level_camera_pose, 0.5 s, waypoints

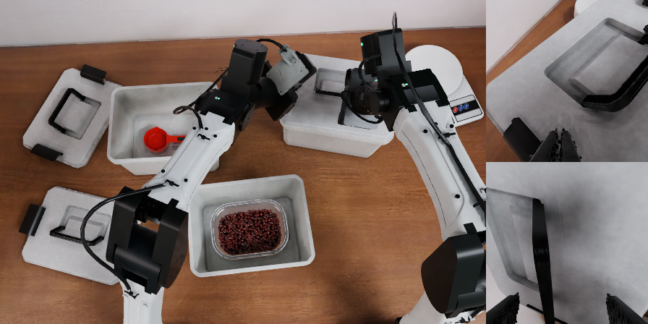R 178 729 385, -16 88 44, -17 41 -89, 51. L 82 740 428, 68 56 47, 52 7 -85, 0. Camera 913, -4 94 33, 100 4 0
R544682346484588544483541411051 L520685357568556547552507415000

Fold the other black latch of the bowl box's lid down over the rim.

R566670347455578543482539410052 L522690357567559546554505416000
